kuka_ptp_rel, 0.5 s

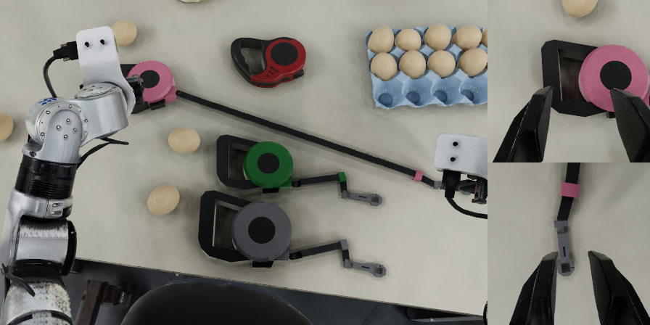R joints -74 -58 64 58 7 -12 74, 346 -293 46, 16 16 -97, 99 -9 14, 24. L joints -60 42 -5 20 -82 63 59, 410 231 78, 64 22 -74, 32 -95 0, 46. Camera 92 -5 685, 34 5 -94, 15 -99 0

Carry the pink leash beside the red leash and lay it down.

R: GRIP(25.1)
L: PTP_REL {A1 -1.33, A2 0.84, A3 -3.88, A4 9.06, A5 8.57, A6 -7.67, A7 -11.09}
L: GRIP(33.0)
